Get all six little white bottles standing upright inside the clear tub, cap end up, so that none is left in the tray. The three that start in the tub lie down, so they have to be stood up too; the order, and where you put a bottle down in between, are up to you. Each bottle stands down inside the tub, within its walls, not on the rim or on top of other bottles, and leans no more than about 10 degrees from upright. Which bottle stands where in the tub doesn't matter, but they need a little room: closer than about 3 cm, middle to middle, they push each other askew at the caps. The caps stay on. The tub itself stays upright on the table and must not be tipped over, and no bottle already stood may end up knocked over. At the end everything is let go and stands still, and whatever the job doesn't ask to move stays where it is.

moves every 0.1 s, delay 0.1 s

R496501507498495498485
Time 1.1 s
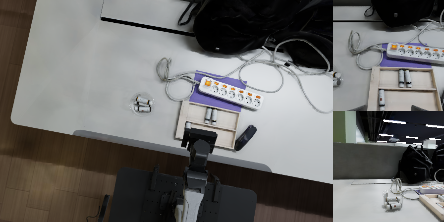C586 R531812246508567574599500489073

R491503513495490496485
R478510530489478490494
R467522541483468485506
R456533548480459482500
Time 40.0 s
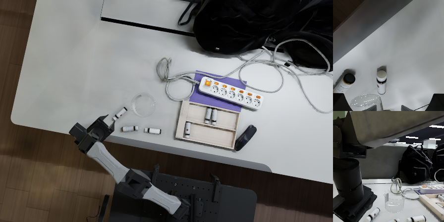C586 R433856263515591539429483568040

R501502500
R501502500
R501502500
R501502500
R501502500
R501502500
R501502500
R502507502500501498500
R502513503500502496500
R503525505501503493500
R503538508501505491500
R503545507500504491500
R503545504499503493500
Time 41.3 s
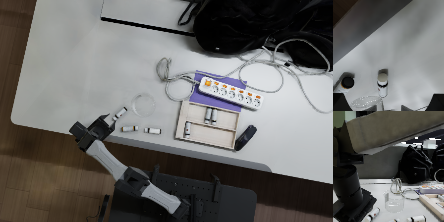C586 R434862264521590538430487570040

R501534503500502495500
R499524504501501497500
R497518506
R497515505
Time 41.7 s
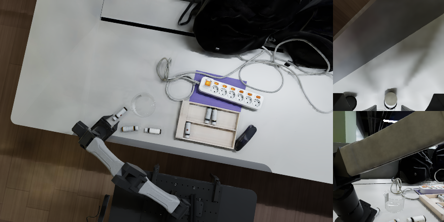C586 R436871263527590535430493571040

R497513505
R497511504
R498511504
R498511504
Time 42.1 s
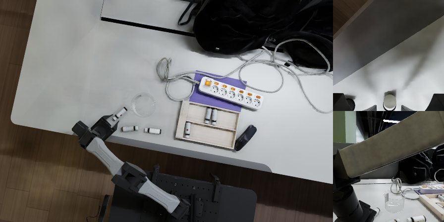C586 R435871264526590536430492571040

R498511504
R499510502
R499505501
R498500501
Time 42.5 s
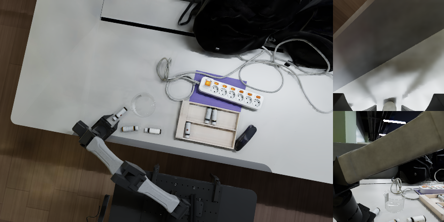C586 R435875264528589536430493571040

R498498501
hold
hold
hold
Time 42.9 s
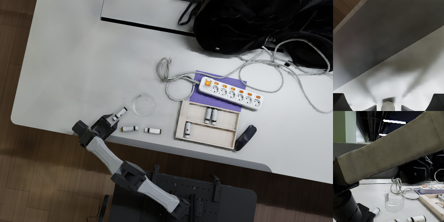C586 R435874265527589537430492571040

R500501499500500500472
R500501499500500500472
R500501499500500500486
R501501499500500500494
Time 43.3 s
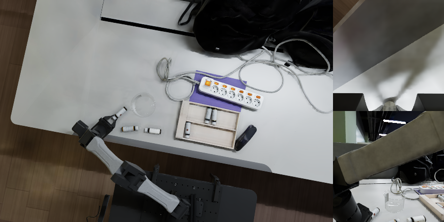C586 R435874265527589537430491571019

R501501499499500500494
R501501498499500499494
R501496498500500500504
R500491499
R500473500502500502500
R498454501504499505500
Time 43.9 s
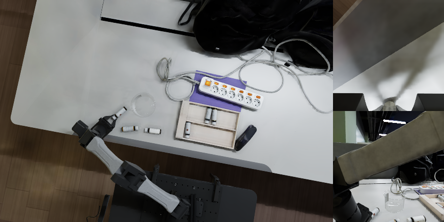C586 R435874265527589537431491571019

R499430503507501510500
R500407504510503514500
R509401508512510523500
R519409511513518530500
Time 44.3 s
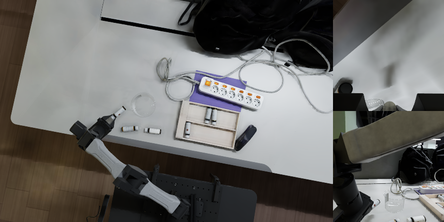C586 R435859265521589541432483572019

R533425512512526537500
R541439511510530541500
R544445505507531544500
R542445500507531546500
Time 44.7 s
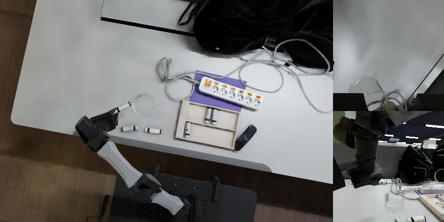C586 R446835272499585552472449581019

R539447495507530549500
R537451491506530550500
R538470487502530549500
R539487485498530549500
